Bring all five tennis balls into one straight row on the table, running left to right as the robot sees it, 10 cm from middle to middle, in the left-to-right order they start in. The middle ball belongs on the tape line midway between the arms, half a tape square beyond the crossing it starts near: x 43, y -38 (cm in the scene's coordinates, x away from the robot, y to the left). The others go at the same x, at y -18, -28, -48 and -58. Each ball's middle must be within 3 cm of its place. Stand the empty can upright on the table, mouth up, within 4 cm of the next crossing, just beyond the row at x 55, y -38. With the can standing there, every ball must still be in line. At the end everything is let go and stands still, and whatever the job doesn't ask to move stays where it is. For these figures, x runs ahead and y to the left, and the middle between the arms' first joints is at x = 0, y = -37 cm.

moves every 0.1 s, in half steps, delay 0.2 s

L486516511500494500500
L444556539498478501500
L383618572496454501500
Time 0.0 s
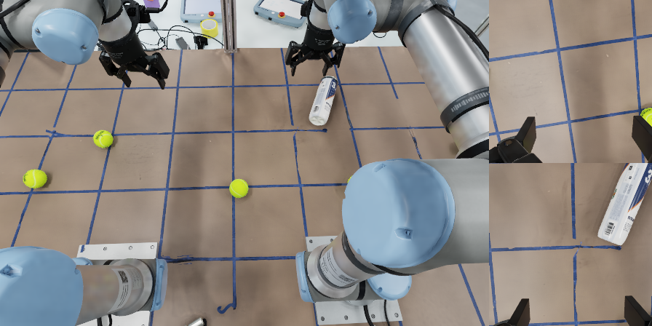C564 R550644396499600501600501501087 L437633374505600505599496490088

L309688594494428502500
L331666580494436502500
L282710572494420502500
L334660544496440501500
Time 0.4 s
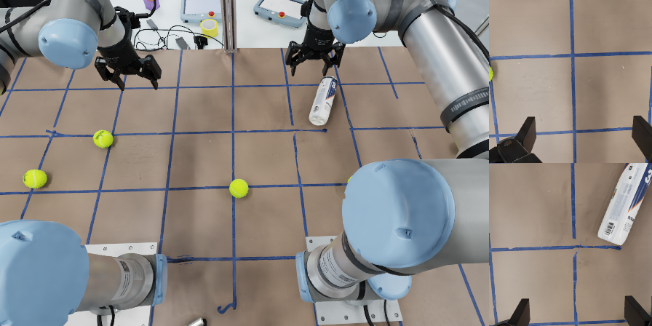C564 R550644396499600501600501501087 L426645381504600505600496505088

L289698529494424502500
L339652515496442501500
L303686495494428502500
L350642488496446501500
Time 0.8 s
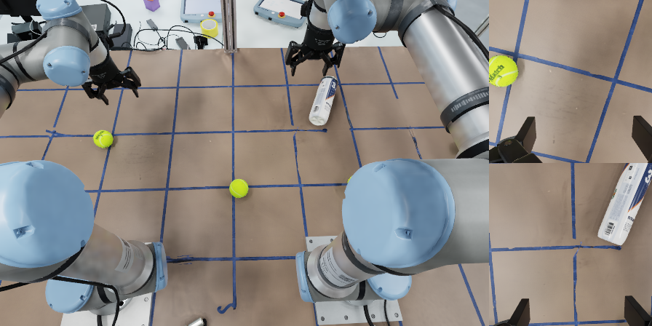C564 R550644396499600501600501501087 L403667388502600504594497534088

L330664468494436502500
L334660455496436501500
L356640453496444501500
L396602462496458501500
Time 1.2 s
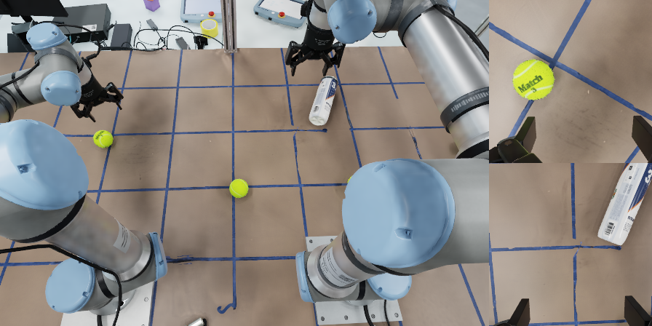C564 R550644396499600501600501501087 L382686387501600502582498557088

L436564474497474500500
L468536485498486501500
L484518492500492500500
L493510495
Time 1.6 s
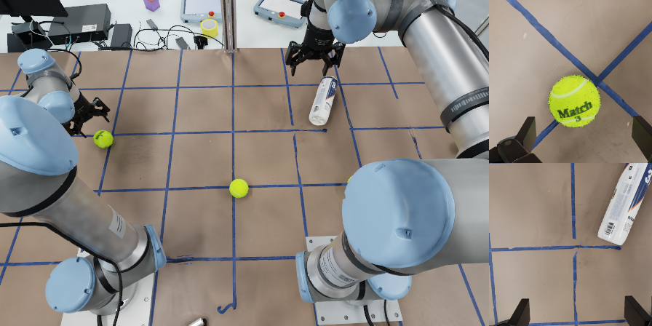C564 R550644396499600501600501501087 L369700383500600500570500572088

L495506497
L499504498
hold
hold
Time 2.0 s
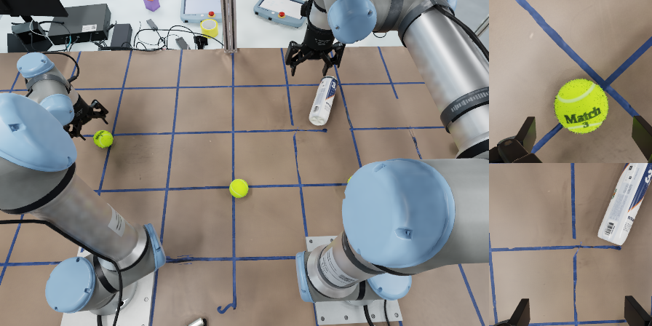C564 R550644396499600501600501501087 L367701382500600500568500574088

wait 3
R508504497
R530518489500498500500
R565538476500494500500
R603560457500490500500
R639586434500486500500
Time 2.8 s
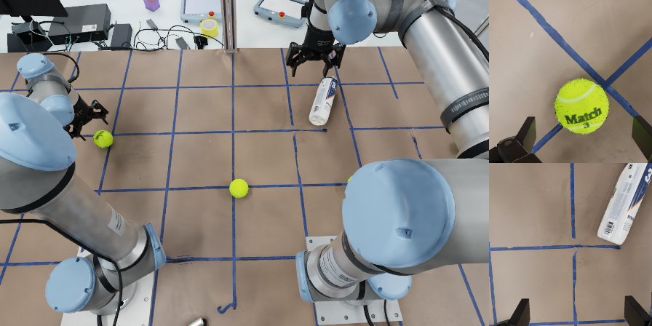C564 R551645395499600501600501501087 L367702382500600500567500574088

R666612407500482500500
R681634378500480500500
R643610397500484500500
R640622377499482498500
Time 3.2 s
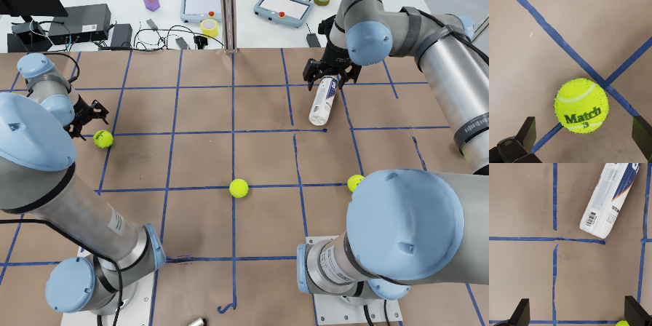C564 R566655389499600500600501507087 L367702382500600500568500574088

R632634358499480498500
R630650332499478498500
R599622361502482499500
R585628349502482499500
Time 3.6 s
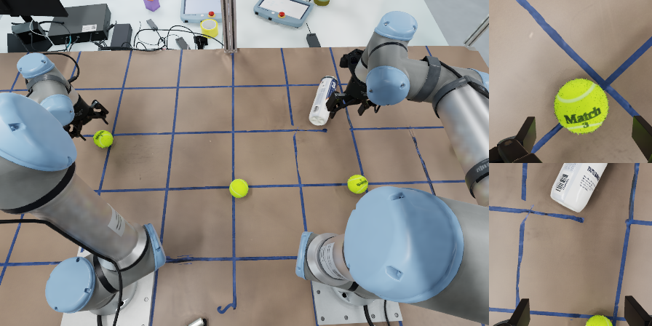C564 R585670374499600500599501514087 L367701382500600500568500574088

R568628347500482500500
R556632341500482500500
R542628347500482500500
R528612368500486500500
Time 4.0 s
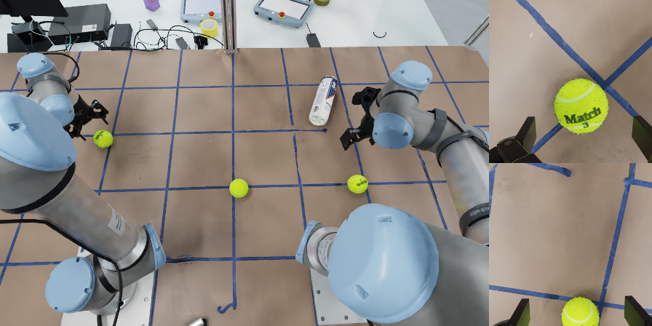C564 R596686355500600500598500522087 L367701382500600500568500574088

R516586401500488500500
R508556435500492500500
R503532462
R501516482
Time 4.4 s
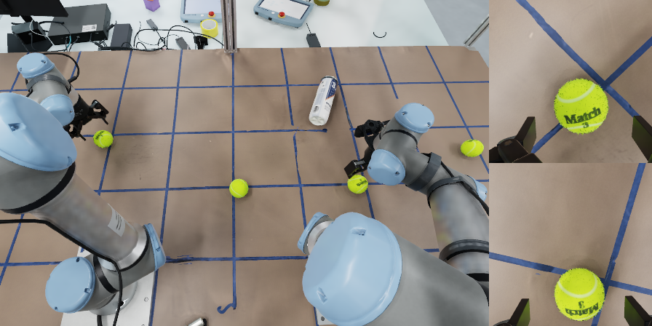C564 R600700339500600500596500528087 L367701382500600500568500574088

R501506492
R500502497
hold
hold
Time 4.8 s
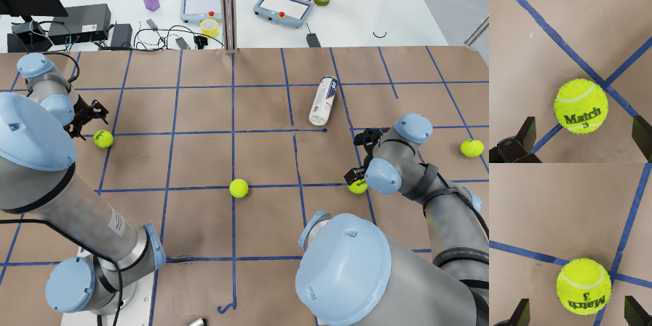C564 R600702335500600499595501530087 L367701382500600500568500574088

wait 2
R504508502 L500510500
R508516504 L502518499
R511524504 L502528499
R512530506500502500500 L503538498497502500500
R511534504 L503542498
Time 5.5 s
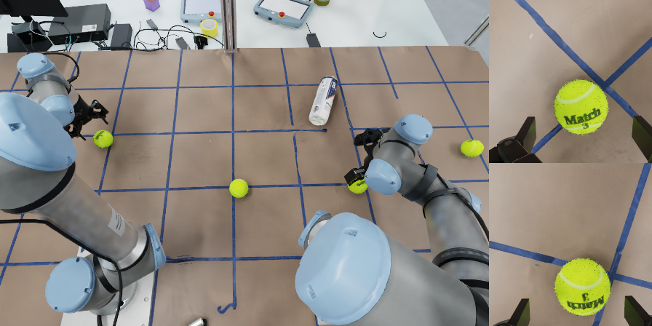C564 R601703336500600500595500530087 L367702382500600501568499574088

R511536504 L503544498
R508538504 L505544496
R507538502 L505544496
R504540502 L503544498
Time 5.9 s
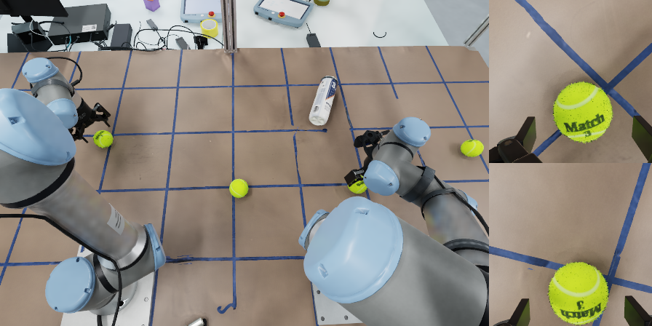C564 R602707336500600500596500529087 L367706382500600500568500573088

R503540500 L503544498
R500540500 L504544499
R500538500 L504544499
R499530498 L504536499
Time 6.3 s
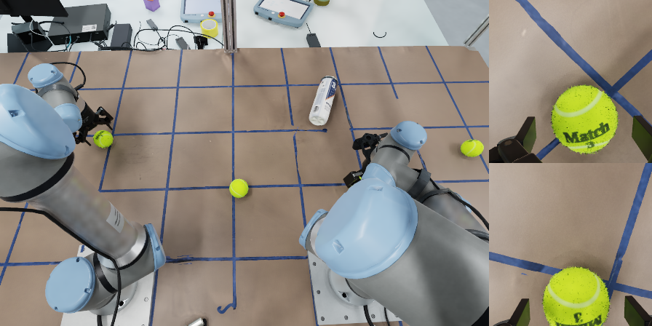C564 R603711337500600500596500529087 L367711382500600500568500573088

R499526498500500500460 L502530499500500500460
R499522498500500500460 L502526499500500500460
R499516498500500500460 L502518499500500500460
R500510500 L502512499
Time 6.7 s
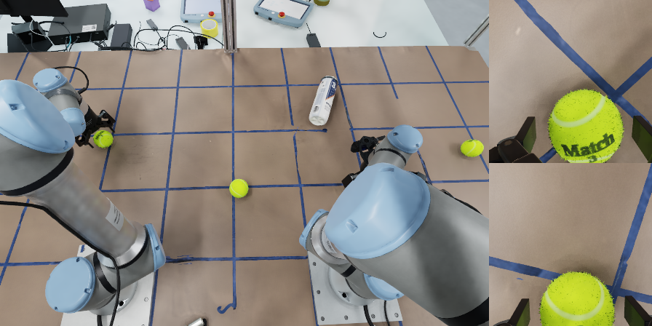C564 R603715337500600500596500529087 L367715382500600500568500573088

R500496500500500500460 L502500499499500498460
R500486500500500500460 L502490499499500498460
R499476498500500500460 L502480499499500498460
R500470500500500500460 L502472499499500498460
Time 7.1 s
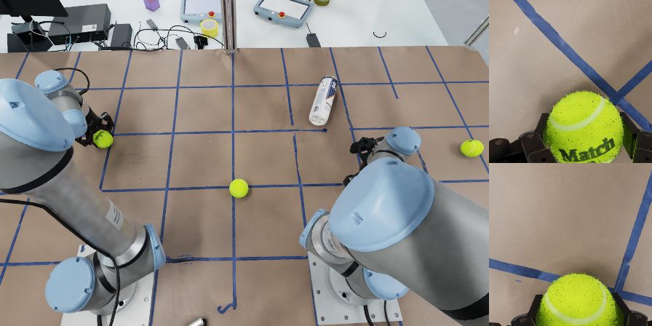C564 R603716337500600500596500529065 L367716382500600500568500573064

R500466500 L501466502
R500466500 L501464502
R500464500 L501464502
R500464500 L501464502
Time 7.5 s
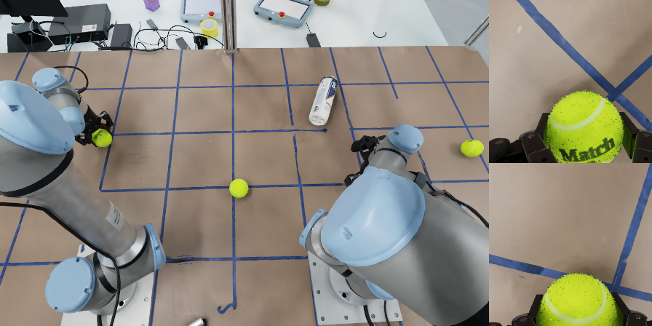C564 R603713336500600500596500529064 L368713382500600499568500573064

R500472500 L501472502
R501480502 L501480502
R501488502 L501488502
R501494502 L501494502
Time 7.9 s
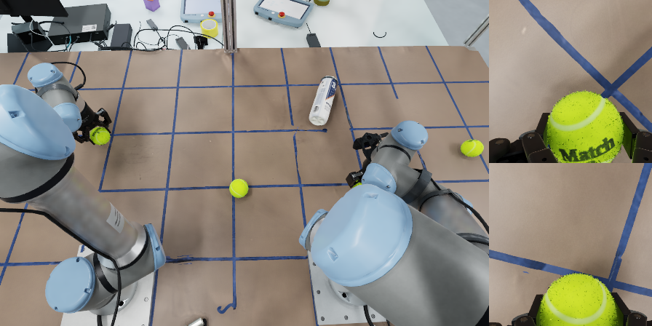C564 R603709336500600501596500529064 L368710381500600499568500573064

hold
hold
hold
hold
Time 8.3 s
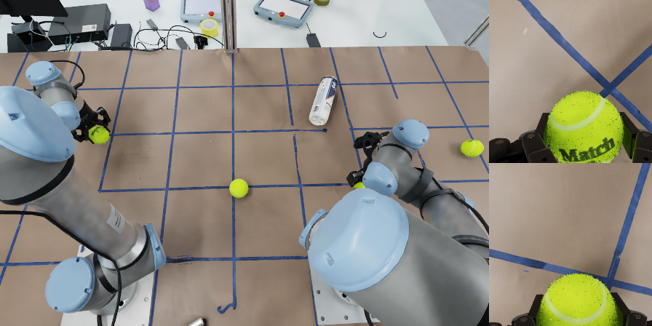C564 R603708336500600500596500529064 L368708382500600499568500573064

hold
L512502503
L551504510
L610506520
L679508524
L747510519
L711508512
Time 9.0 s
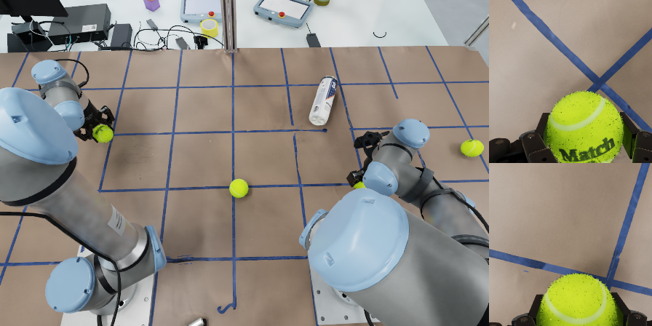C564 R603708337500600500596500529064 L373708383500600500568500573064

L750508497
L781508475
L728506473
L756506451
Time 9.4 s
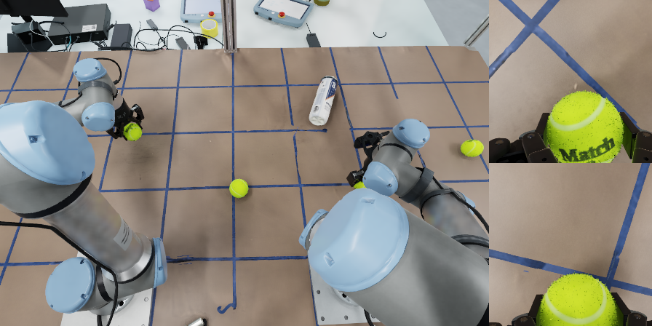C564 R603708337500600500596500529064 L401709386501600500568500573064

L769506428
L713506437
L720506418
L707506408
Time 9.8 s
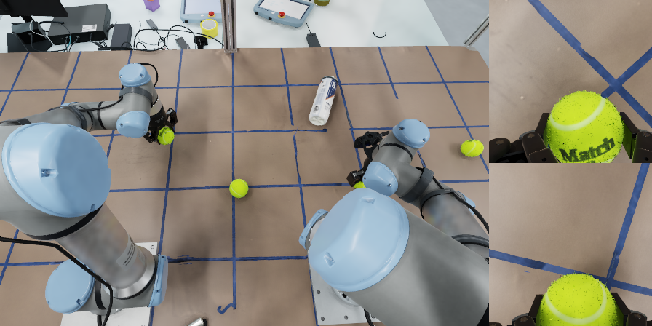C564 R603708337500600501596500529064 L432710381501600500568500573064

L692504405
L654504417
L603502440
L559502461
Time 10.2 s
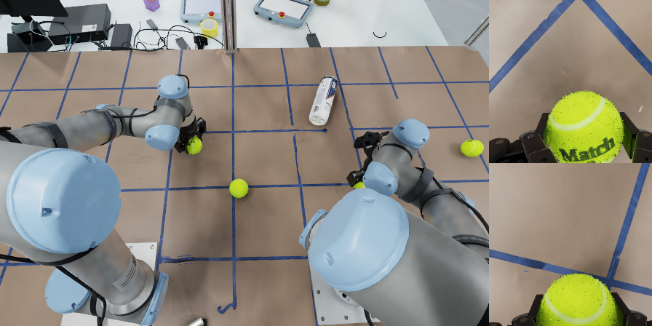C564 R603708337500600500596500529064 L457711371501600500568500573064

L530502479
L513502487
L505500493
hold
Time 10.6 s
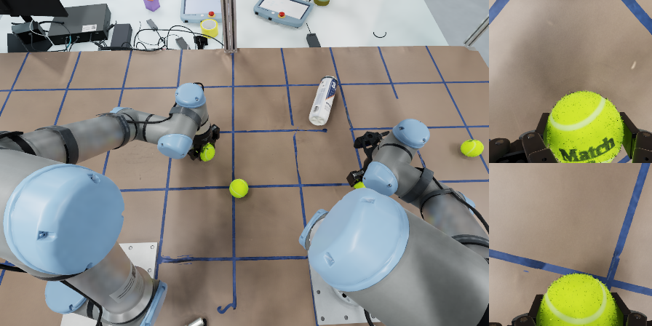C564 R603708337500600500596500529064 L467711366501600500568500573063

hold
hold
hold
hold
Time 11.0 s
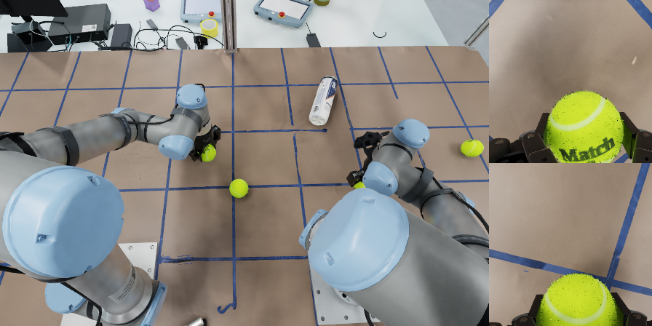C564 R603708337500600500596500529064 L468711365500600500568500573063

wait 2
R497498505
R483496521500494500490
R462490545500488500490
R433486573500478500490
R397484602500470500490
R359484621500464500490
R318488634500458500490
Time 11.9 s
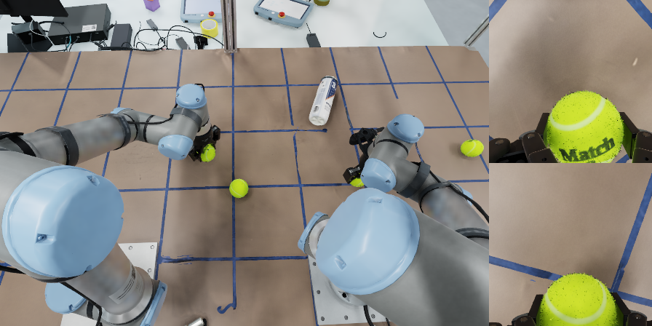C564 R599707341500600500594500534064 L468711365500600499568500573063

R276494636500456500490
R316498602500464500490
R289504590500464500490
R266510572500462500490
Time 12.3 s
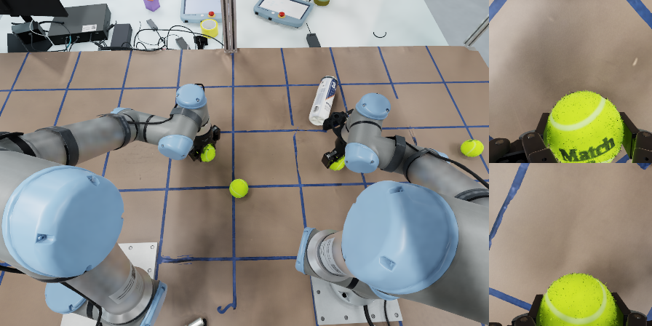C564 R580706356500600500588500548064 L468711365500600499568500573063

R237518560500460500490
R287516540500470500490
R282520524500470500490
R294522507500472500490
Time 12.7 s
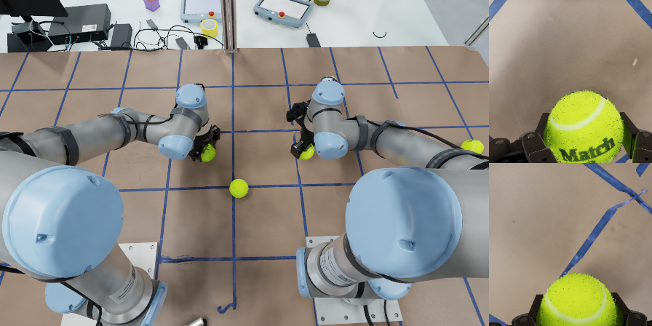C564 R553707366500600500579500561064 L468711365500600500568500573063

R308522496500474500490
R343518491500480500490
R391512491500486500490
R435508495500492500490
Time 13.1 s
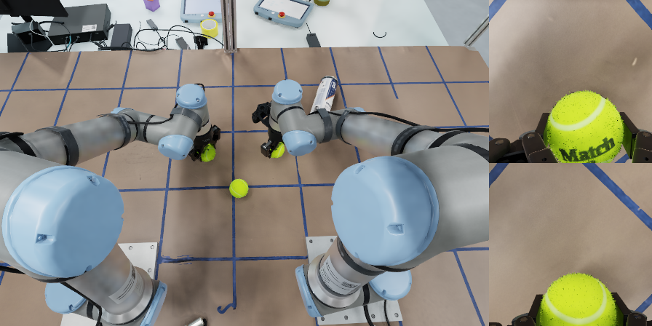C564 R528709368500600499571500570064 L468711365500600500568500573063

R465504497
R483502498
R492500499
hold
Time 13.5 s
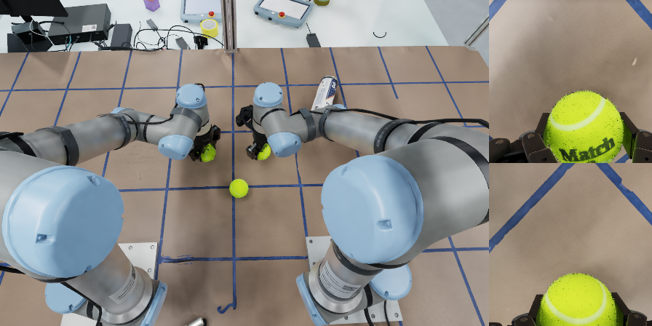C564 R518711367500600499568500573064 L468711365500600500568500573063

hold
hold
hold
hold
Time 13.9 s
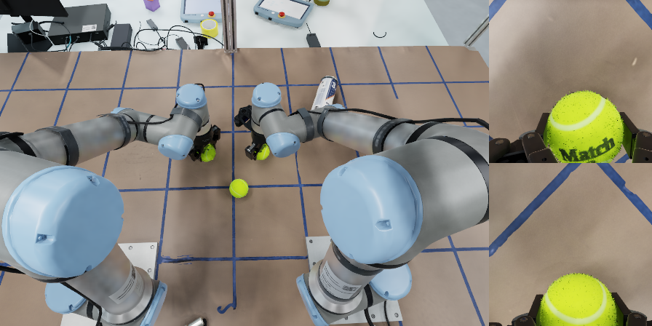C564 R517711367500600499568500574064 L468711365500600500568500573063

hold
R501508502 L500510500
R501518502 L500520500501500502490
R502526503 L500528500
R503534500503500500490 L499536498
R503530500 L499532498
R503526500 L499528498
R502518499500500500523 L499520498501498502524
